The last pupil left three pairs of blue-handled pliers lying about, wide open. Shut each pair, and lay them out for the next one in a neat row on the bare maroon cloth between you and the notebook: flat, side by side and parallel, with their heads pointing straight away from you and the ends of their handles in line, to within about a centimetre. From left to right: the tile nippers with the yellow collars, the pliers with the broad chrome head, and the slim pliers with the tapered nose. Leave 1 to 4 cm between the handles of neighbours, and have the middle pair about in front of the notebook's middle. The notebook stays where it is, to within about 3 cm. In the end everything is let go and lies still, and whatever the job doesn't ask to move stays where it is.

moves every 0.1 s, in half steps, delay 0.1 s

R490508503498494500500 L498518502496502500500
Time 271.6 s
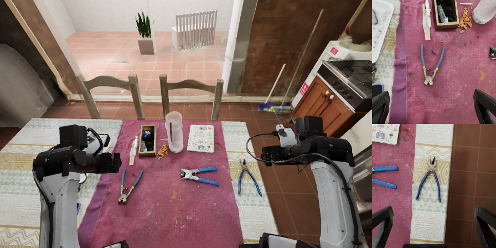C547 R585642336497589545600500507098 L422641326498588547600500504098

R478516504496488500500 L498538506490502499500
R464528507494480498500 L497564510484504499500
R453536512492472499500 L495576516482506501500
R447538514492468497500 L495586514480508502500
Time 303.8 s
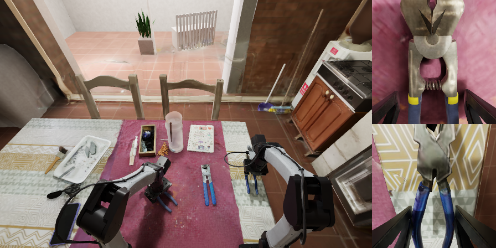C547 R581701346501600508600500494051 L463716324500600499566501575075

R500512498
R500510500
R500510500
R500508502
R500508502
R500508502
R500508502
R500508502
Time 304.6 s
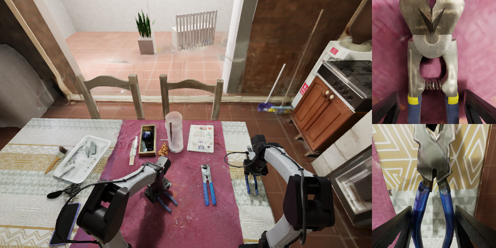C547 R581702346501600507600499494051 L464716324500600499566501575075

R500504502
hold
hold
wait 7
R482492499500498500490 L500500500500500500460
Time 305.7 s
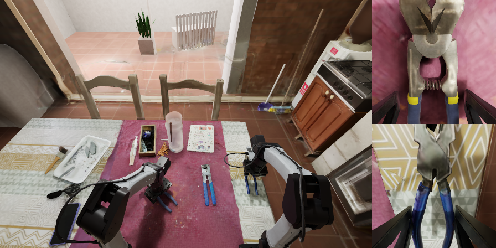C547 R581703346501600505600499494051 L464716324500600499566501575075

R464486497502496500490 L500500500500500500460
R438484497500494500490 L500500500500500500460
R417484496500490502490 L498500498498500502460
R412482501500492502490 L498500498498500502460
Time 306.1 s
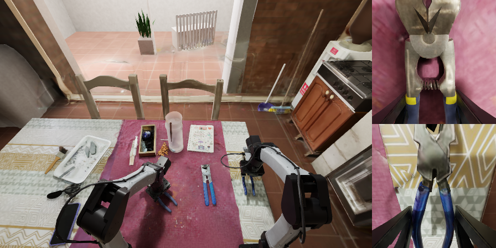C547 R575703345501600504600499497051 L464716324500600499566501575054

R440484505 L498500500500500500460
R438488503502498502490
R429490496500496500490
R411488491498492500490
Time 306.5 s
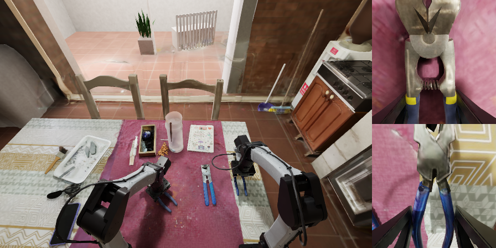C547 R564701344500600503600500502051 L464716324500600499566501575054

R432488497
R438494497500498500490 L498470496506500498490
R431500491498498500490 L498442496512500495490
R435502491 L498434498516500495490
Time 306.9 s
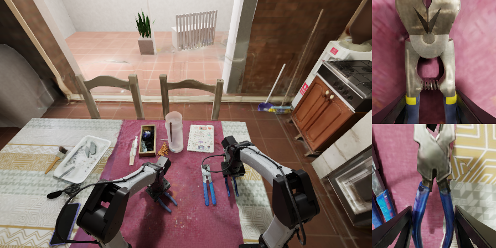C547 R552701342500600502600500507051 L463715323500600498566501575054

R459522487498498500490 L500422504519500492490
R485536487496502500490 L500426504519500492490
R499548482494502498490 L500432500517500493490
R502556470490500497490 L502438504517500493490
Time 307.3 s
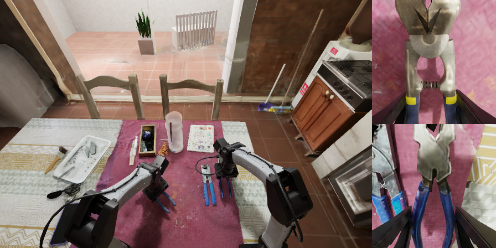C547 R546704342500600501600500508051 L463707321502600503566496575054

R502540472490500497490 L502452504514500495490
R498532480494498498490 L502462504512500495490
R497528486 L502464506510500495490
R499532484 L502464504510500495490
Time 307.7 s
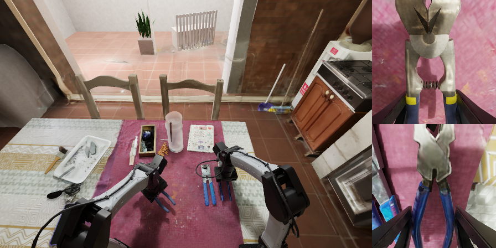C547 R546710340501600499600499507051 L462704321503600506566493575054

R500530480494498498490 L504466506510500495490
R498520480494498498490 L505474508510500495490
R499514482 L504480506506500498490
R497510484 L504488506504500498490
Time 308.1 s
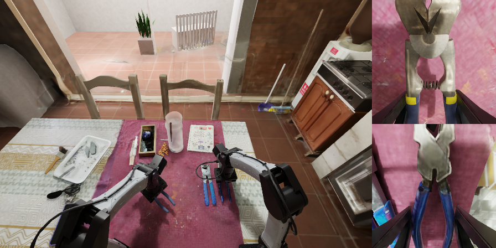C547 R546713340502600499600499507051 L462703320503600506566493575054

R497510484 L502492504502500498490
R497510484 L502492504
R499510484 L502492504
R499510484 L502492504
R499508488 L502490504
R497506490 L502490504
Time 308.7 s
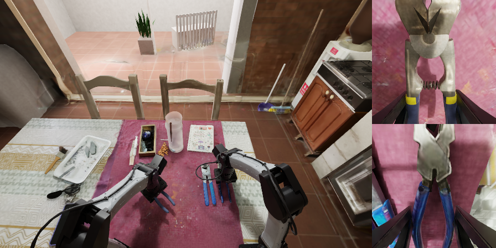C547 R546713339502600498600498508051 L462703320503600506566494575054

R497506490 L502490504
R497506490 L502490504
R497506490 L502490504
R497506490 L502490504
R499506492 L502490504
R500504496 L502490504
L502490504
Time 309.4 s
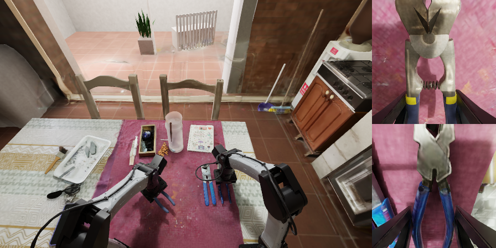C547 R546714338502600497600498508051 L462703320503600506566494575054

L502490504
L502490504
L504490504
R502512496496500498490 L504490504
R503522492492500497490 L504490506
R503520492494500496514 L504490506
R504512494496500498514 L504490506
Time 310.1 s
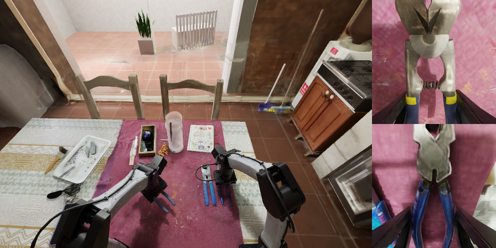C547 R546716338503600495600497508051 L462703320503600506566494575054

R502506496498500498512 L520480521506506498490
R502500498 L537470535510512495490
R502498498500500500500 L566472545508526495490
R500496498 L582484542504538498490
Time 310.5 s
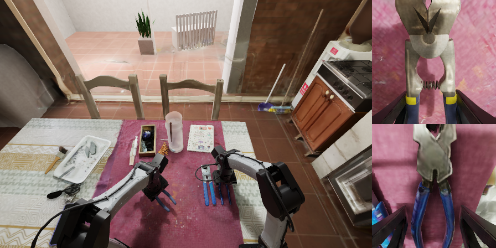C547 R546716338503600495600497508063 L465701323504600508568492573054

R500496498 L560494525500530500490
R497468508510500505500 L560496521498534500490
R493440517521500508500 L568494525498538500490
R493438515521500508500 L562494525502532498490
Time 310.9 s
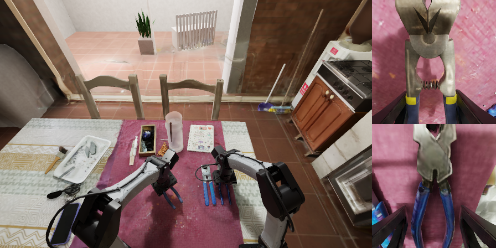C547 R546715338503600496600498508063 L474700326504600505579494561054

R497424518521500508500 L564494525502534498490
R505418516515500507500 L564494525500534500490
R505422518514500505500 L564494525500534498490
R527432512516500505535 L560496521500532498490
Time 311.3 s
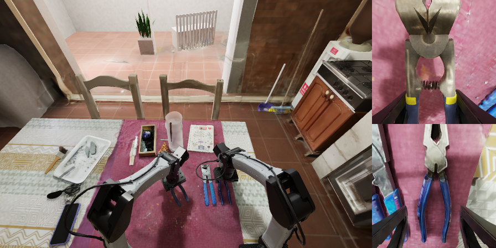C547 R546706339500600502600500508063 L484700330504600504588495548054

R552450496514500503535 L556494520500532500490
R577464478510500499517 L562494521500534500490
R566480473 L549496516502528498490
R568478475506496498500 L549498516502528498490
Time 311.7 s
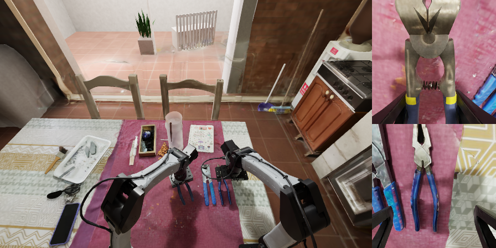C547 R552700338498600508600502506098 L492700333503600503594496535054

R576474476510496497500 L554496518500530500490
R588466473514498497500 L566496523500534500490
R563474481510496497500 L549498516500528498490
R563476479510496497500 L543502515502524498490
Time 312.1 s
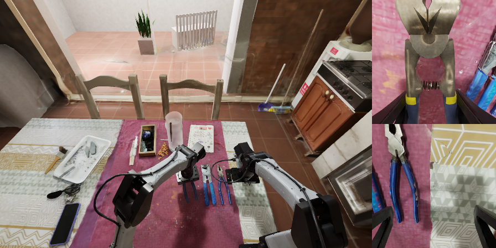C547 R562697334498599512600502505098 L499700335502600501597497524054

R572478476508496495500 L539504513500524500490
R586472469512496497500 L549506516500526500490
R559476479510494497500 L539506511500522500490
R556478476508492497500 L520528502500516500490
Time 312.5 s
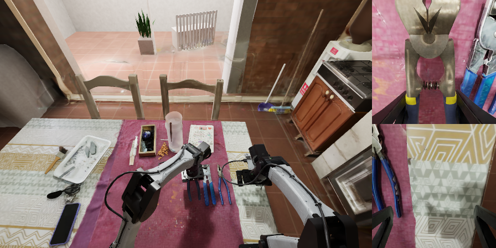C547 R574693331500598518600500503098 L505702337502600500599498512054

R560480473506494498500 L506546496498510502490
R568478471508496497500 L497560488494508504490
R552480478508492499500 L493560483492506507490
R542484479506490500500 L495556486494506504490
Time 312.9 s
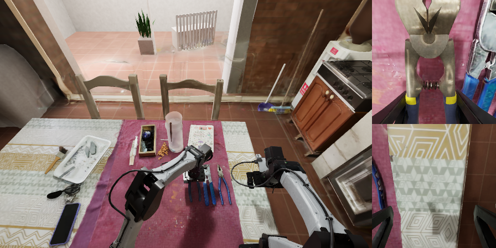C547 R584689329501597523600499501098 L506707337501600500600499509054

R535488481504492500500 L501546492496506502490
R529486482506492500500 L502540494498506502490
R519490484504494500500 L501532492498506502490
R509486487502494500500 L501524492
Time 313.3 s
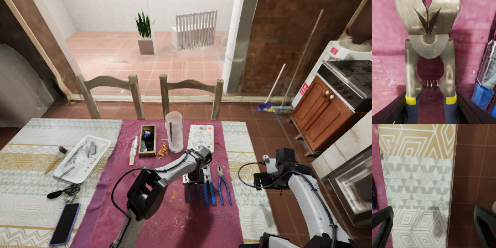C547 R590687327501597525600498503098 L506712336500600499600500509054

R503484490498496502500 L502518494
R503478492 L502516494
R506470500500498502500 L502514494
R507462508 L502516494
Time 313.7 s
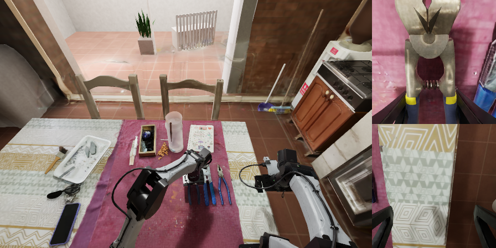C547 R590687324500598522600499504098 L506713336500600499600500508054

R507464511 L502514494
R507474509 L502514494
R507482508 L502514494
R507484508 L502514494
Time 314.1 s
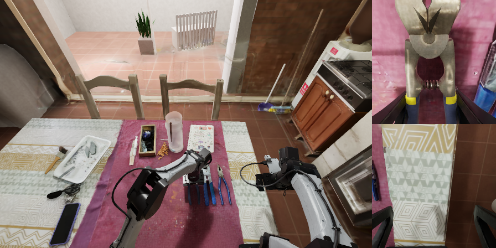C547 R590685325500598522600499505098 L506713336500600499600500508054

R506484506 L502514494
R506484506 L502512496
R506484506 L500510496
R506484506 L500504500
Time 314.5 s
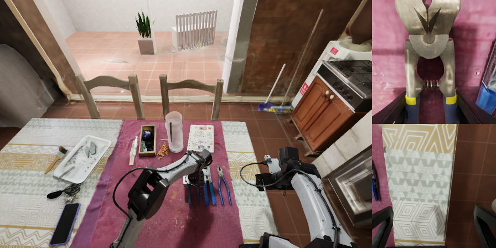C547 R590685325500598522600499505098 L506715335500600498600501507054

R506484506
R504486506
R502492504
R502496502
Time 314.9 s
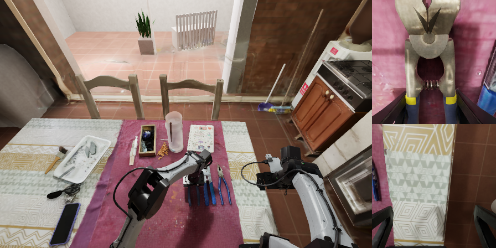C547 R591683325499597523600499505098 L506715335499600498600501506054

hold
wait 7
L498510498498500502490
L496520496494500504490
L496520496496500504514
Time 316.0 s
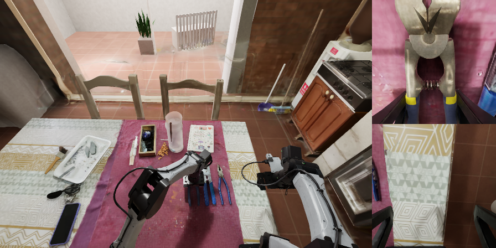C547 R591683326499597524600499505098 L506715335499600497600501506054

L498516498496500502514
L498510498498500502512
L500504500
L500502500498500500500
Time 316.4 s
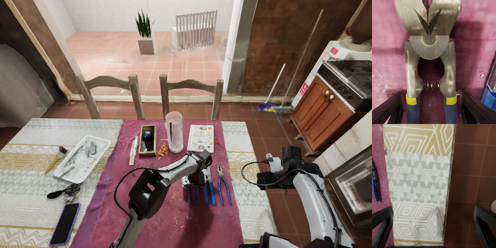C547 R591683326499597524600499505098 L505716335499600497600501506066

L500500500
L506468506508500493500
L511434511513500487500
L509400517517500485500
L506370520521500482500
L477390508519498488531
L445420494518498497531
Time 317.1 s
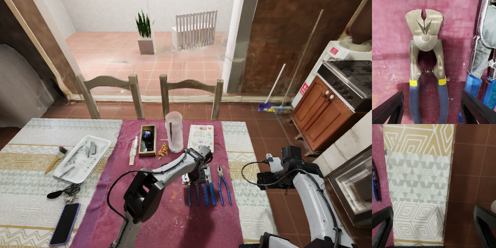C547 R591683326499597524600499505098 L507705337504600503600496505074

L418454476512498505515
L425476484507498508500
L423472492510496505500
L419464492514498503500
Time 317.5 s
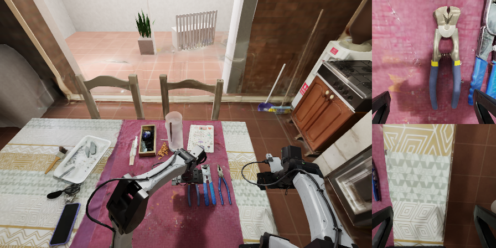C547 R591683326499597524600499505098 L498699333503600508600496504097

L409456487518498503500
L431460495516498501500
L431464493516498503500
L427470490514498505500
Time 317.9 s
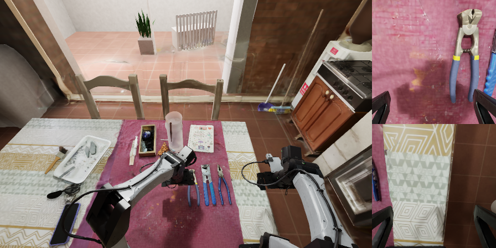C547 R591683326499597524600499505098 L487694331503599515600496505097

L419468486514498505500
L431466493514498503500
L441472495514498503500
L449480494510498503500
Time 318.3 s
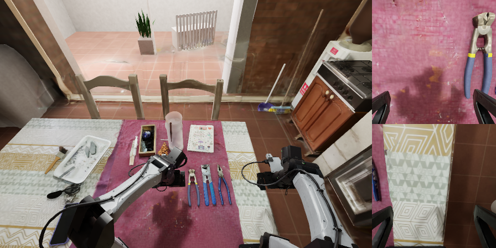C547 R591683326499597524600499505098 L478689328502598521600497505097

L453484494508498503500
L462486497506498504500
L472474498502498504500
L480460498498498506500
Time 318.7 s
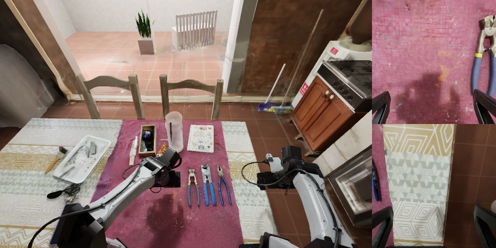C547 R591683326499597524600499505098 L473687328501597524600498504097

L484462501
L493468513506496500500
L491484509
L489488507
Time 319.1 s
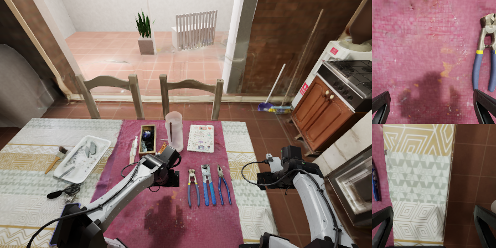C547 R591683326499597524600499505098 L472684327499598522600500504097

L491488507
L491488507
L491488507
L491488507
L491488507
L490490505
L492492503
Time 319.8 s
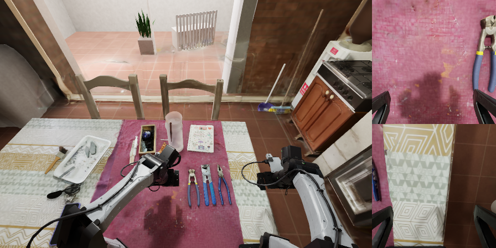C547 R591683326499597524600499505098 L471683327499597522600500505097

L496494500
L498494500
L498494500
L498494500
L498494500
L498494500
L498494500
L498494500
L498496500
L500496500
L500496500
L500496500
L500496500
L500496500
L500496500
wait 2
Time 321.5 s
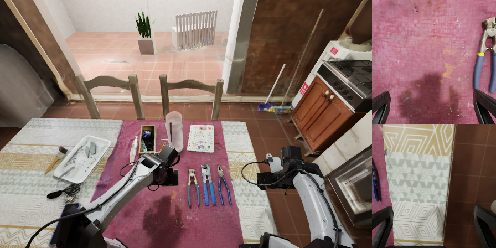C547 R591683325499597523600499505098 L471683328498597523600500505097

hold
hold
hold
hold
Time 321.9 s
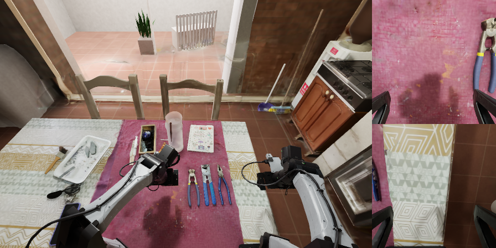C547 R591683325499597523600499505098 L471683328499597523600500505097

hold
hold
hold
hold
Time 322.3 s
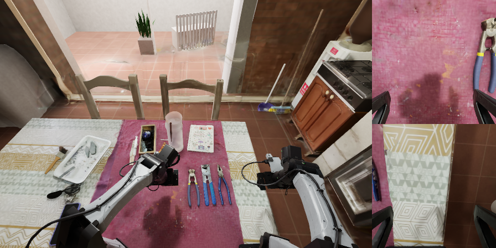C547 R591683325499597523600499505098 L471683328499597523600500505097

done
